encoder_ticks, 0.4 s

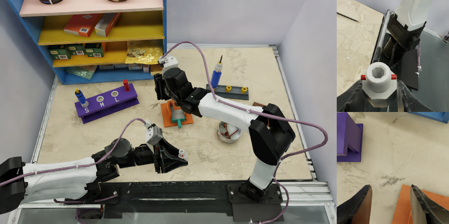R joints 46 103 75 -1 15 15, 380 46 169, 77 42 -48, 43 -90 -11, 36. L joints -69 54 18 38 14 -25, 75 -27 218, 14 -99 4, -90 -11 43, 28. Camera -165 22 949, 49 0 -87, -1 -100 0
2575,3218,2898,2035,2224,2215,36,1267,2662,2248,2486,2209,1759,28

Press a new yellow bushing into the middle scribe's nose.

2526,3097,2807,1911,2249,2273,36,1267,2662,2248,2486,2209,1759,0
